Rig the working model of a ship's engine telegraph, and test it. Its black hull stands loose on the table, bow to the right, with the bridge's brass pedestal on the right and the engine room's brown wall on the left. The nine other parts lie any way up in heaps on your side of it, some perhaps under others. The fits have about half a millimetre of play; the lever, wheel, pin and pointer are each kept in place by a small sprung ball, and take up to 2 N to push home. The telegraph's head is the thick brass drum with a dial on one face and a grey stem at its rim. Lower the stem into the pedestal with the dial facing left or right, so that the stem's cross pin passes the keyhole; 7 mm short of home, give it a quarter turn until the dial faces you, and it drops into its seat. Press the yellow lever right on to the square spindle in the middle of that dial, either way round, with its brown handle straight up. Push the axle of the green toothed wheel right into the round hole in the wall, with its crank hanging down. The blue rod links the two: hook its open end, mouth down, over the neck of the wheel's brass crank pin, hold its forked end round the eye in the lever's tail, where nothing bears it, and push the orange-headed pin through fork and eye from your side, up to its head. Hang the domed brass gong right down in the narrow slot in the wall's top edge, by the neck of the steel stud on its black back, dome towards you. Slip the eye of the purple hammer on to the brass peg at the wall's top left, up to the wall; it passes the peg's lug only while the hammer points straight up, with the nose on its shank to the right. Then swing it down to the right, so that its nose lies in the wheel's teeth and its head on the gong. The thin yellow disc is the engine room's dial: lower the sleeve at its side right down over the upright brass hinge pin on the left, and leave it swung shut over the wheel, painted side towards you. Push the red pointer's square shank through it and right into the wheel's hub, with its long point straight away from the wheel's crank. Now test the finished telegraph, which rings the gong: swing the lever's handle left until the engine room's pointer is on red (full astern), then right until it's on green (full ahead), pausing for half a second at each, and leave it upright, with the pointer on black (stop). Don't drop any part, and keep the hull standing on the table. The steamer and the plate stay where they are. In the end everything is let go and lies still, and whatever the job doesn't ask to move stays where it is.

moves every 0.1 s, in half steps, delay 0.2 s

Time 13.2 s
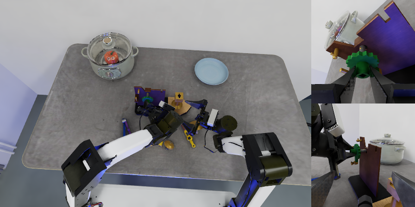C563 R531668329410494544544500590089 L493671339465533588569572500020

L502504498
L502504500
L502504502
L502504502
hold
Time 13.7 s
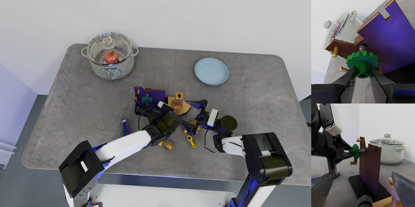C563 R531668329410494544544500590089 L493671338467534588570571499020

hold
hold
hold
hold
L502502502
L504502502
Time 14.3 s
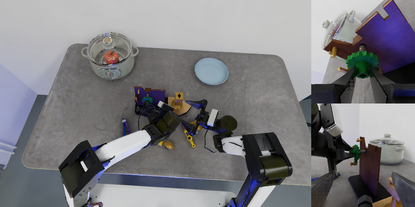C563 R531668329410494544544500590089 L493672339467535588570571498020

L502502504
hold
L498500502
L498500502
L498498502
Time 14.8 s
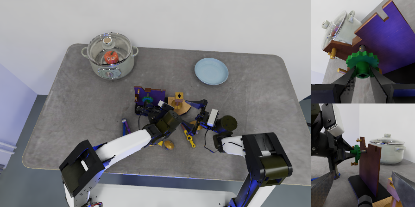C563 R531668329410494544544500590089 L493672339467535588570572497020

L500496502
L502496500
L504496500
L504498500
L502500500
L502500504
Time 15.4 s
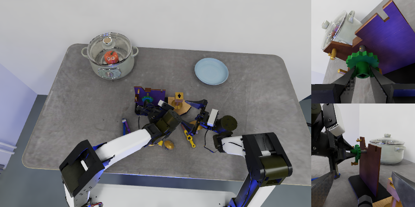C563 R531668329410494544544500590089 L493672339467536587569572497020

L500500506
L501500510
L501498514
L503498512
L503498514
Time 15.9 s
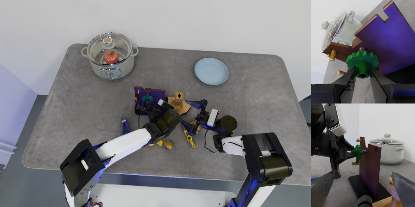C563 R531668329410494544544500590089 L493672341467536587569572497020

L501498516
L501498512
L503498512
L501498516
L503498514
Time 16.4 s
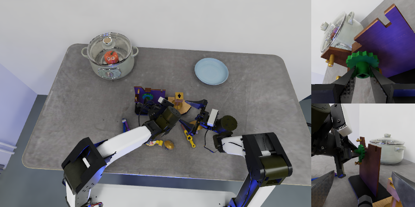C563 R531668329410494544544500590089 L493672343467536587569572497020

L503498512
L501498514
L501498512
L503498510
L502498508
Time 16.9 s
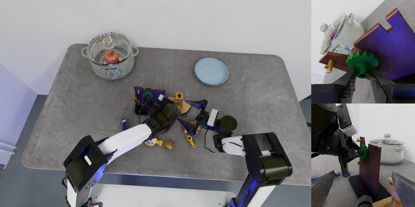C563 R531668329410494544544500590089 L493672346467536587569572497020

L500496506
L500496506
L500496504
L502496504
L502496504
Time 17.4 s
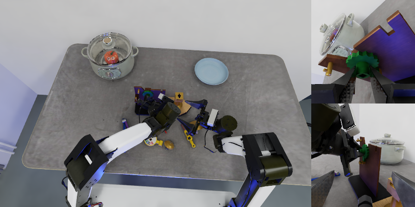C563 R531668329410494544544500590089 L493672347467536587569572497020

L502496504
L502496504
L502496504
L502496504
L502496504
R506512492492514494493 L502498502502502498514
R509526482485526487493 L502498502502500498509
R515530481483532483500 L502498502502500498506
R521532481483534481500
R525532481483534481500 L503494482
R527532481483534481500 L508490462498500502500
R529530479481534481500 L517488443498508492500
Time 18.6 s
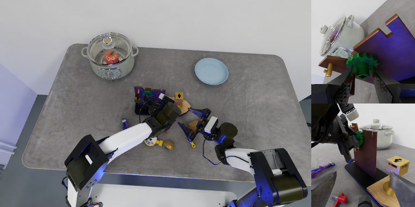C563 R535675323423512562563505577083 L494671347468535588570571497029

R531528478481534481500 L523494435497518484500
R533528476481534481500 L521500449497524474540
R537530476481534481500 L522504463498526470540
R539528476481534481500 L524506467498528470540
R541526476481534483500 L526506467498528470526
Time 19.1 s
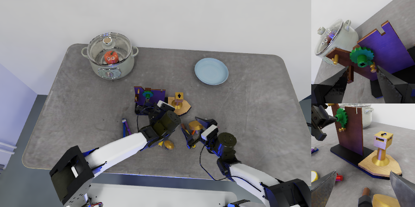C563 R542682317448535578584504555083 L498666336487538592582556488068

R543524474481536483500 L526506465500530470514
R545524472481536483500 L524506465500530470500
R547528480481536483500 L526504465500530470500
R548532490481534483500 L526504467498530470500
R529526513489522489500 L522506467498528470500
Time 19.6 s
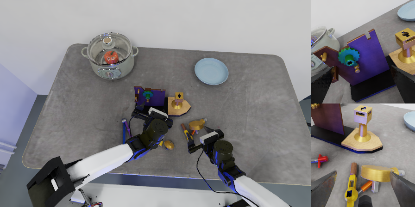C563 R551687311473552581594498533083 L502665330514535593589536473088

R507516528498510496500 L520506469499524474500
R496504530 L517506475499520482500
R497490522508502504500 L517508475499520482500
R497484514508502504500 L515510473497520480500
R498486508506502502500 L515508473497520482500
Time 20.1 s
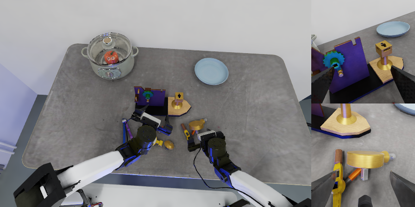C563 R554694313484559579597494524083 L505664325535528589590518459088

R498488506 L511508479497514490500
R498488506 L509510482498512492500
R498490506 L509512480497514490500
R498492504 L511512477497516486500
R498492504 L513510475497516486500
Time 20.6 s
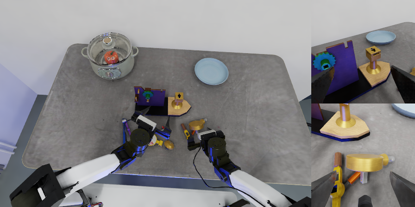C563 R554693314484558580597494524083 L508663322548521585586505450088

R500494502 L509512482498512492500
R500498502 L505514488496506500500
L503516490496504504500
L503518490494504504500
L503518490494504504500
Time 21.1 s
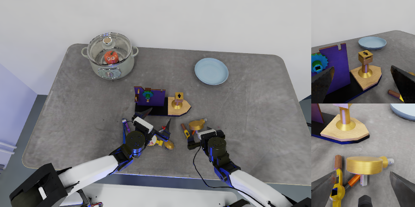C563 R554693314484557581597494524083 L509662321553517583584500446088

L501518490494504504500
L502516492496502504500
L502510494
L500506496
L500504498
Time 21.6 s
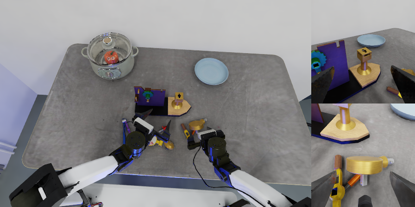C563 R554693314484557581597494523083 L509664319554519582583500445088

hold
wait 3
R498504508
R499514524
R499516528
R497506516
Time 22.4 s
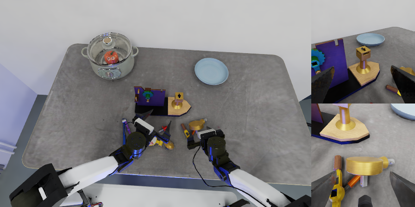C563 R554694317485557581597494522083 L509665319554520581583500444088

R496498506
R498500500
hold
hold
R498502498
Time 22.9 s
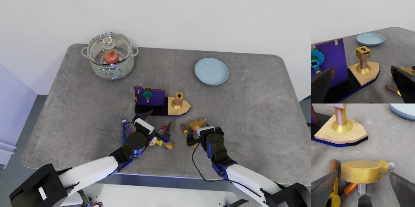C563 R554695319485556581597495522083 L509665319554520581583500444088

hold
hold
hold
R498508508
R497514516
R495510520
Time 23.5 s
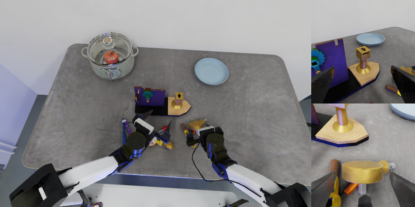C563 R554696319484557580597494523083 L509665319554520581583500444088

R495504520
R497502516
R497502512
R498500508
R498498504
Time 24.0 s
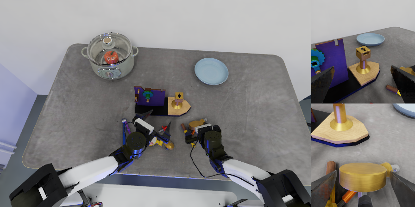C563 R553698323484557580597494523083 L509665319554520581583500444088

R500496504502500502460
R498496502502500502460
R498498502500500502460
R498498502500500502460
R498498500500500502460
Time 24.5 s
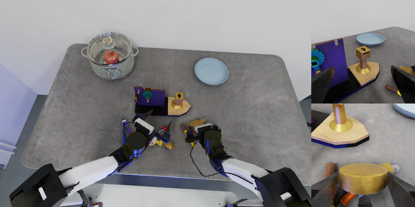C563 R553698323484557581597494523070 L509665319554520581583500444088

hold
hold
R498494500
R500492500
R500482502
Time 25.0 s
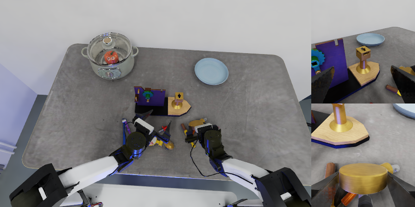C563 R553698323483557580597495523070 L509665319554520581583500444088

R500472504
R500460504
R502456502
R502452502
R502450502
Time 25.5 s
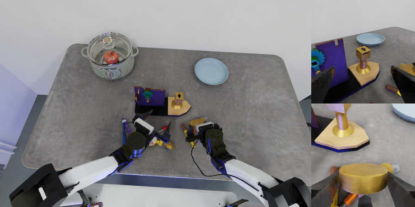C563 R553692323483557580597496524070 L509665319554520581583500444088

R502456500
R500464500
R500480500
R502490502
R502494504
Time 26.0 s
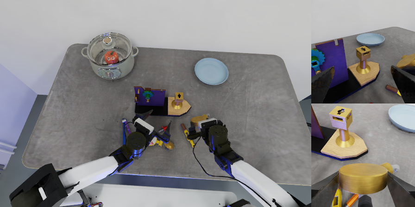C563 R553683322483557580597496524070 L509665319554520581583500444088

R502492504
R502492504
R502492506
R502494504
R502494504
R502496504
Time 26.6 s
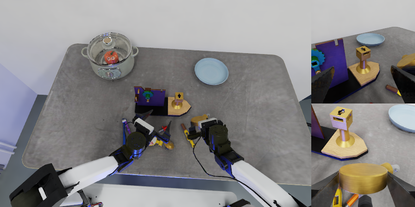C563 R553683322483557580597496524070 L509665319554520581583500444088

R500496502
hold
hold
hold
hold
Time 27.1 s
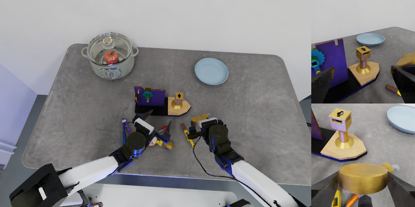C563 R553683323483557581597495523070 L509665319554520581583500444088

R493490510503510510490
R487480519503522522490
R485476525504528530490
R485476525502530532490
R485478523502530534490
R485480521502530534490
R487482521502530532490
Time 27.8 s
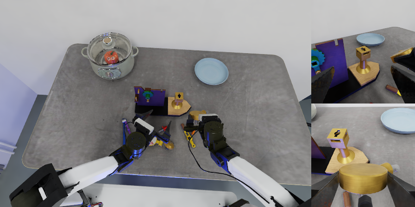C563 R549676328488551585599515505070 L509665319554520581583500444088

R487478523502532532490
R489480523502532532490
R489484521500530532490
R489486521500530530490
R489484521500530530490
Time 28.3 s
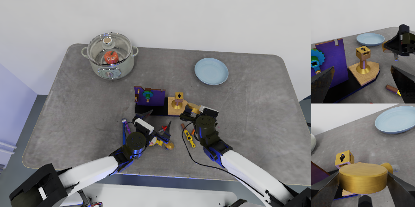C563 R545670334496546588590540483070 L509665319554520581583500444088

R489484521500532530490
R491486518500532530490
R491486518500530530490
R491488518500530530490
R489488521500532530490
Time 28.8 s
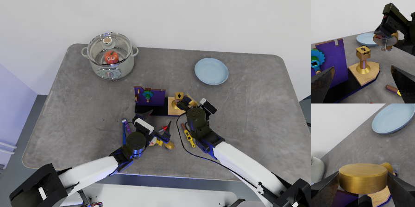C563 R541664340504544590570562466070 L509665319554520581583500444088

R491490518499532528490
R493490516497530528490
R493488516497530528490
R491490518499532528490
R491492516499532528490
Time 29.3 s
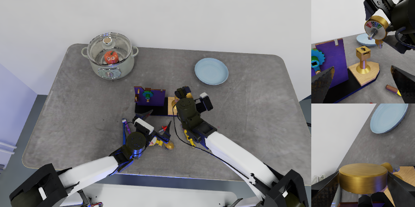C563 R537658346513545589543578454070 L509665319554520581583500444088

R493492516497532526490
R493490516497530526490
R495496514497530524490
R497504510497526522490
R498508506497522516490
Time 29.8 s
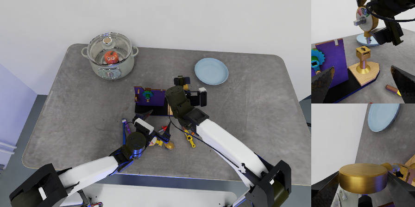C563 R533653351521547586511586450070 L509665319554520581583500444088

R502518502496514508490
R504524500496508500490
R506528500496506498490
R506528500496506498490
R506526500496506498490
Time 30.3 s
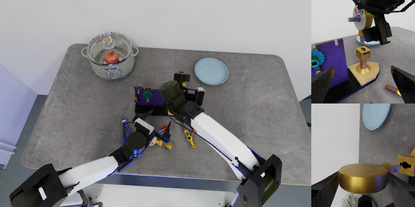C563 R532654353524549584497586450070 L509665319554520581583500444088

R508522498496506496490
R508518496498504494490
R508514496498504494490
R508512496496502494490
R508510496496502494490
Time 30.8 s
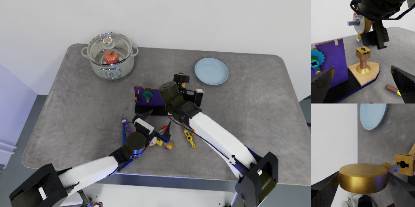C563 R532656353525550583495587450070 L509665319554520581583500444088

R506512496496502494490
R506508498
R504506498
hold
hold
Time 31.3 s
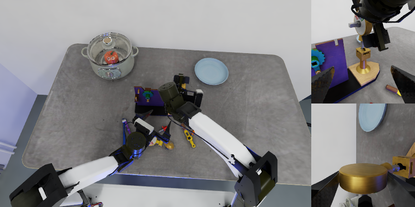C563 R532657353527550582496586449070 L509665319554520581583500444088

hold
R500506500
R500512500
R500512500
R500508502
R500506502
R500506500
